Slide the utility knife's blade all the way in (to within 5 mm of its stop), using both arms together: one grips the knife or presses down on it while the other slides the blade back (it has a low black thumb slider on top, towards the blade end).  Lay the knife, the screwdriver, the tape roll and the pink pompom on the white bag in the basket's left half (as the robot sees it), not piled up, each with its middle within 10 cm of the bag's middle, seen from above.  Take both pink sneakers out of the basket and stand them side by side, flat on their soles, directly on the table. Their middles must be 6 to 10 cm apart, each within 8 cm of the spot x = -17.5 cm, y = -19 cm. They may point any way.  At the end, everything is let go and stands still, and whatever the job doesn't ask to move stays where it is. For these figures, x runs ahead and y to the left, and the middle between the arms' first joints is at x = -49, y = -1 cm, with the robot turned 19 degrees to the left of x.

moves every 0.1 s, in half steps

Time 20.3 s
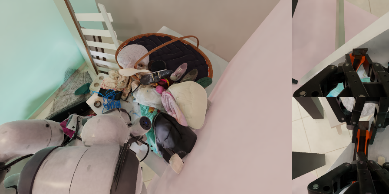C564 R462739291458591496504506600000e470577245 L453742294564576490515501599026e387592252

L488500501
R502502496 L492500499
R504502496 L494498498
R504502496 L494498498
R504502496 L494498498
R504502496 L496498498
R504502496 L496498498
R504502496 L496498498
R504502496
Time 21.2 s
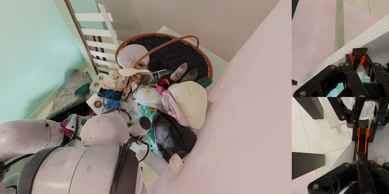C564 R462738291458591496504506600000e470577244 L452743294563577490514501599026e386592252

R504502496
R504502496
R506502498
R506502498
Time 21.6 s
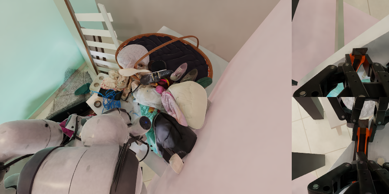C564 R461738291458591496504506600000e470577244 L452743294563577490514501599026e386592252

R507490508497500490500 L502500500
R507476517497500482500 L504500500
R512468529500502476500 L504500500
R511464539504502474500 L508500499
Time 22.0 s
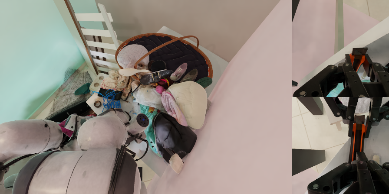C564 R463737294464593496504506600000e469576242 L451743294563577491514501599026e386592252

R518462545506502471500 L512500499
R525464542506500469500 L514500499
R541470535495500468500 L496490500
R554476528486500471500 L476478504
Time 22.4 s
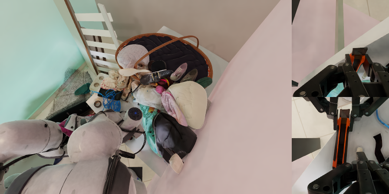C564 R466732300478597497504504600000e467575237 L451743294563577491514500599026e385591252

R564482523480502474500 L445456514
R568488523476502476500 L418434523
R553496516482502477532 L399406546498502500490
R535504511488500477532 L393384565496500502490
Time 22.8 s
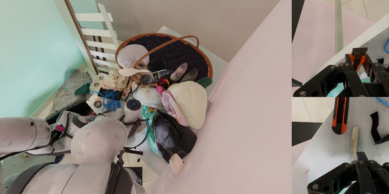C564 R476730303490599489505511599008e468575236 L439736299560580490517499598026e377586250

R516514505492500477531 L398368582496500502490
R506518500496498476517 L405362588498498502490
R502520502500498478500 L419356587496488502490
R502522500502498480500 L428352584492478503490
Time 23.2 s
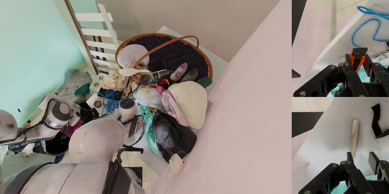C564 R477730303501599488506511599033e467575237 L423717314556582491517499599026e358579245

R504522498502498480500 L448344580488462505490
R504522498503500482500 L460336579486448505490
R502522498503500482500 L474332582486440505490
R500522498503498484500 L481330590489434507490
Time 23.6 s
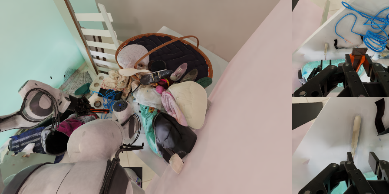C564 R478731302511599490506509599033e466576237 L416695325554584499493505600026e343575236

R498522498505498484500 L501338608491432509490
R496522500505498484500 L516346623491430509490
R496522500505500484500 L541370639494438506490
R494522500505500486500 L558392652498444506490
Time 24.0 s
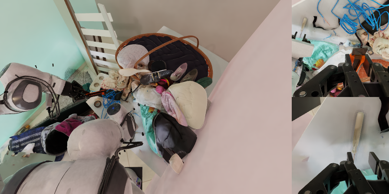C564 R479733301521598492505507600033e466576238 L418671340551585515461507592026e339575231

R492522501505498488500 L577422662500450506490
R492522501505498488500 L592448675500452506490
R492522501505498488500 L605466686500454506490
R490522501505498488500 L611474692502454506490
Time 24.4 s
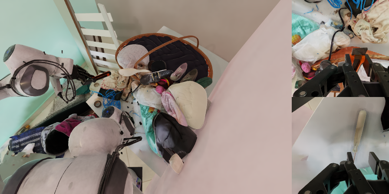C564 R479734300529596495505504600033e466576240 L428658359546585527442506581026e348576239

R490522501505498486500 L614480698502454506490
R492520501503498486500 L616482697504454504490
R494518502503500486500 L618502697504452504490
R496516506503500488500 L620522695504452504490
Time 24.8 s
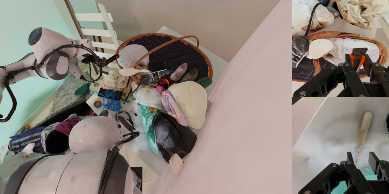C564 R479735298535594497504501600033e466576241 L440653380540584537427504568026e362581252

R497514510501500492500 L613554690504452504490
R495514512 L607580684504454506490
R495512514 L593594667504460506490e619666633
R493512515 L584598650504464506490e600676627
